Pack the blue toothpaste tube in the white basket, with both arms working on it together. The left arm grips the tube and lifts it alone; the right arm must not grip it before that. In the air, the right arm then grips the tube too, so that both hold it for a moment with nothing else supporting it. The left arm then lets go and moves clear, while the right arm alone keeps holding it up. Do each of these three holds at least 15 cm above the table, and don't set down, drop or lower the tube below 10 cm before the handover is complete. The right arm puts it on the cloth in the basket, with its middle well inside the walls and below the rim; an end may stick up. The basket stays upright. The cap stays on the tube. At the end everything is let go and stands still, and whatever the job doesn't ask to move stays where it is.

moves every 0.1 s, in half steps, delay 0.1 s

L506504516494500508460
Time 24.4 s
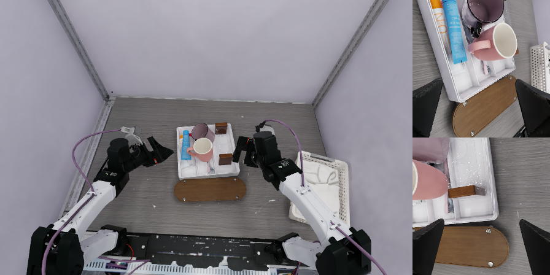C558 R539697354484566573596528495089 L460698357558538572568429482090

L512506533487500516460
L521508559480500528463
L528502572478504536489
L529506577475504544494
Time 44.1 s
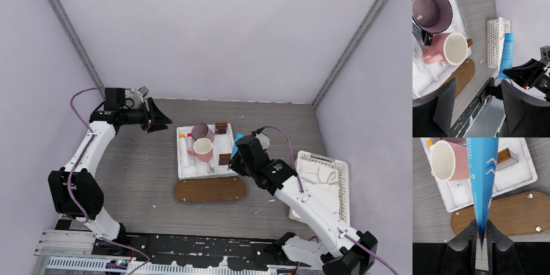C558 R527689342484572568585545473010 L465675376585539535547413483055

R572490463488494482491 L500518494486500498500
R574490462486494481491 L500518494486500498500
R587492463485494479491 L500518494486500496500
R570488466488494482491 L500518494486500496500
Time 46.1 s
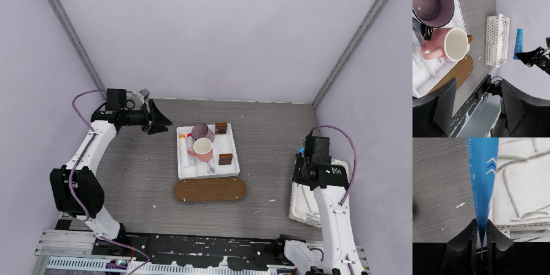C558 R587691326526585547594490467010 L465677375586540533546412488055

R565518475488494478491
R567526480490494478491
R581536477489498474491
R563524483494498478491
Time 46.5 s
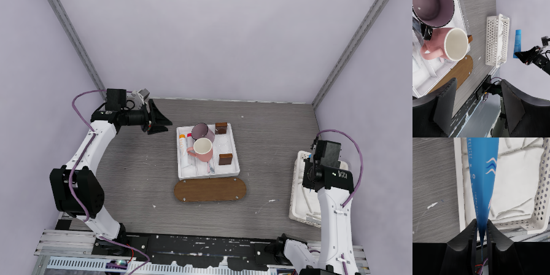C558 R597695322534585540593478469010 L465677375586540533546412488055

R558528490495496476491
R558536496497496475491
R565552490496498474491
R555540493497500477491
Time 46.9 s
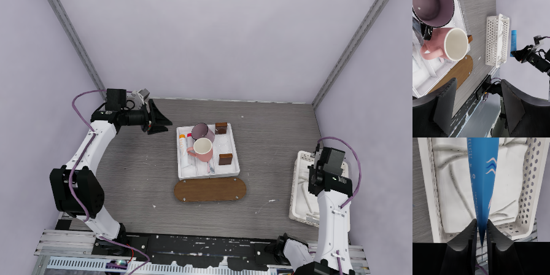C558 R606703319541584536590467472010 L465677375586540533546412488055

R550538499498500478491
R548534505503500477491
R547540502502500479491
R537538500502502484491
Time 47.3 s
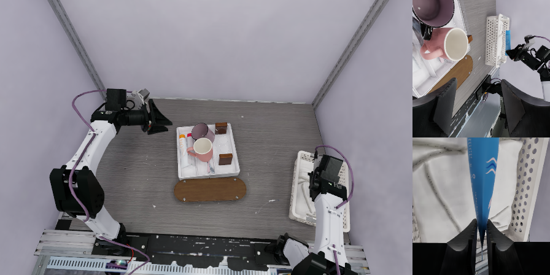C558 R612712316548581533587459475010 L465677375586540533546412488055

R529528508505502487491
R521522511506502492491
R518520508504502495491
R515514506
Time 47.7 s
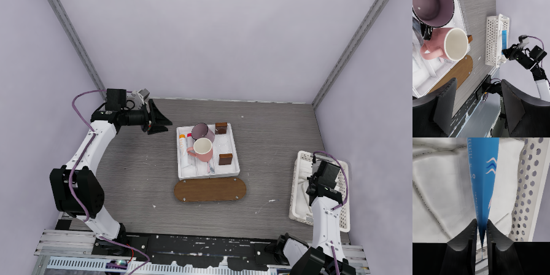C558 R615718316552579533586454475010 L465677375586540533546412488055

R511514505
R507514505
R506518502
R504520500
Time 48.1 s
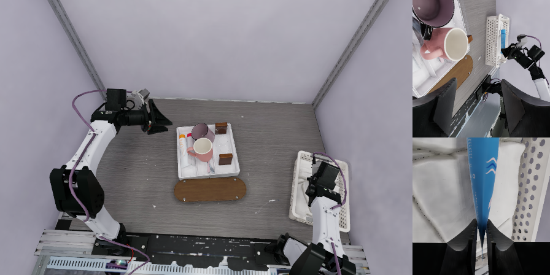C558 R616720317553578534585454475010 L465677375586540533546412488055

R503520499
R501516498
R500514496
R498512495
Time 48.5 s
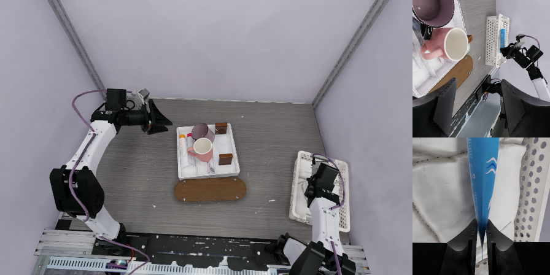C558 R617721317554577535584453474010 L465677375586540533546412488055

R498512495
R498512495
R496512494
R497510492
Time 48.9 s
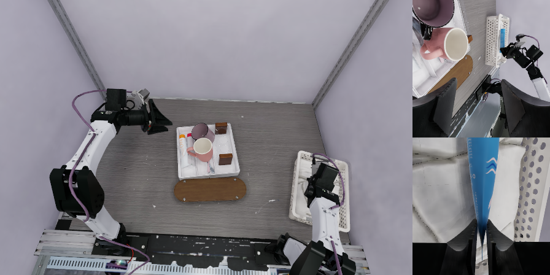C558 R617722318554576535584453474009 L465677375586540533546412488055

R497512492
R497510492
R497512492
R497510492
R497512492
R497510492
R496506494497502503529
R497502497497502503529
R492486499497502503525
R487470501
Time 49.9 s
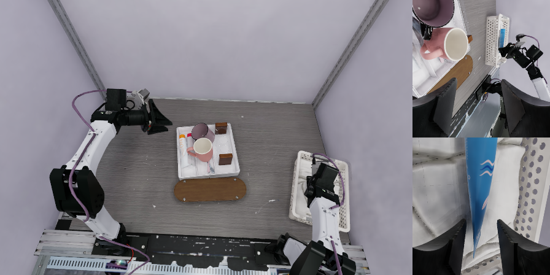C558 R617722318554576535584452474037 L465677375586540533546412488055

R480442502
R474422504
R472394504511504500500
R473376497520506498500
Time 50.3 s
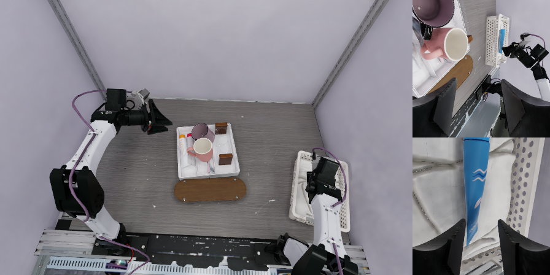C558 R616713321554575537584452475037 L465677375586540533546412488055

R475382492525506497500
R480396490522506498500
R484442487510506502500
R486480486500506506500
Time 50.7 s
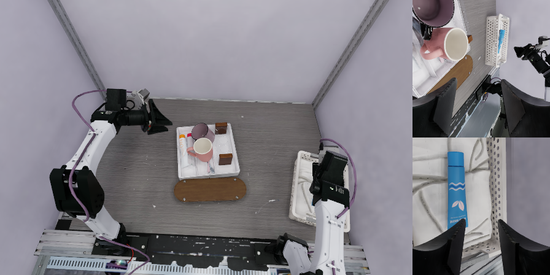C558 R614694322558566547581452467037 L465677375586540533546412488055

R488500486495504507500
R489502489495504507500
R492500492498504506500
R492498492498504506500
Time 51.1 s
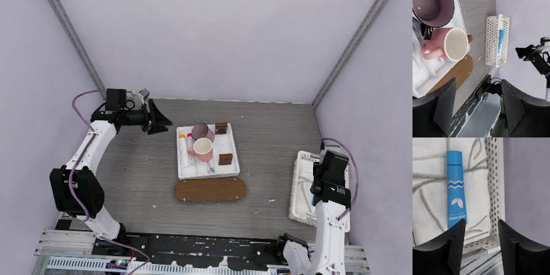C558 R613693321558566547581452467037 L465677375586540533546412488055

R492498494500504506500
R492498494500504506500
R493496495500504506500
R493496495
R493496495
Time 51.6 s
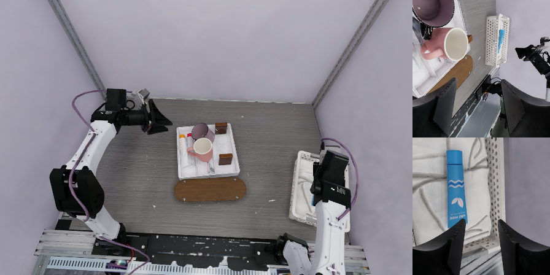C558 R613693321558567546581452467037 L465677375586540533546412489055

R493496495
R493496495
R493498497
R494502498
R496504498
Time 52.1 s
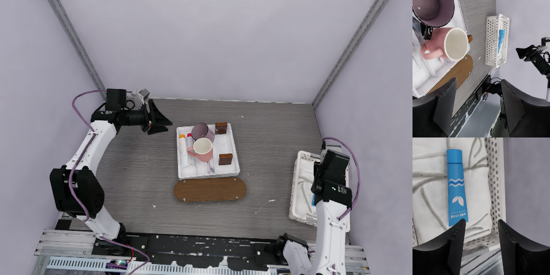C558 R613693321558567546581454465037 L465677375586540533546412489055

R496502498
hold
hold
hold
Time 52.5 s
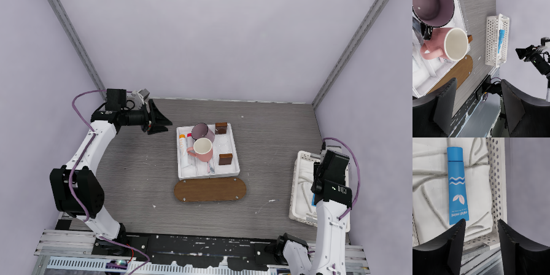C558 R613693320558568545582454465037 L465677375586540533546412489055

hold
hold
hold
hold
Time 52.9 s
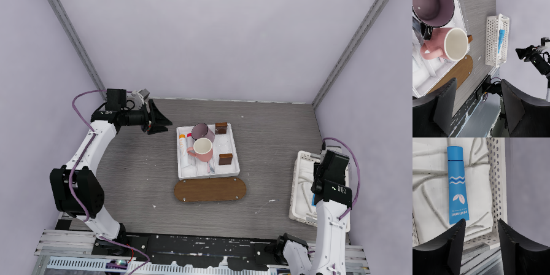C558 R613693320558568545582454465037 L465677375586540533546412489055

hold
hold
hold
hold
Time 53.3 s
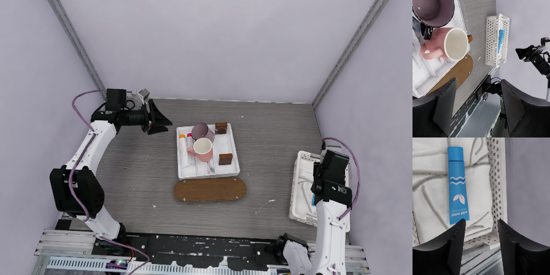C558 R613693320558568545582454465037 L465677375586540533546412489055

hold
hold
hold
hold
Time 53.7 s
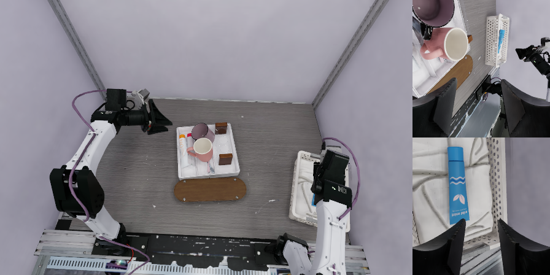C558 R613693320558568545582454465037 L465677375586540533546412489055

done
